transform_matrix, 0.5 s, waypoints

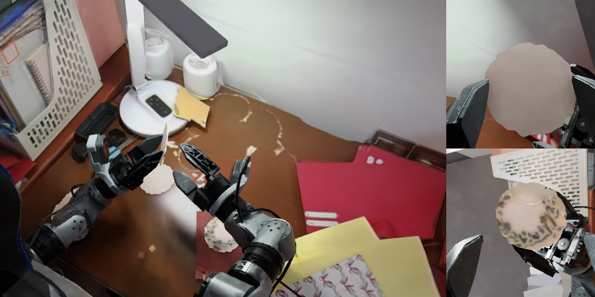R 335 12 155, 27 95 17, -14 21 -97, 82. L 344 65 158, 72 -51 47, -69 -55 46, 65. Camera 19 -239 759, 51 27 -82, 47 -88 0
right matrix: 0.952 -0.139 0.272 0.335 -0.239 0.213 0.947 0.012 -0.190 -0.967 0.169 0.155; gripper: 0.082
left matrix: -0.021 -0.694 0.720 0.344 0.661 -0.550 -0.511 0.065 0.750 0.465 0.470 0.158; gripper: 0.065

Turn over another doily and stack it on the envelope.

right matrix: 0.952 -0.141 0.271 0.350 -0.238 0.213 0.948 0.054 -0.191 -0.967 0.169 0.164
left matrix: -0.032 -0.701 0.713 0.343 0.666 -0.547 -0.508 0.064 0.746 0.458 0.484 0.162; gripper: 0.054
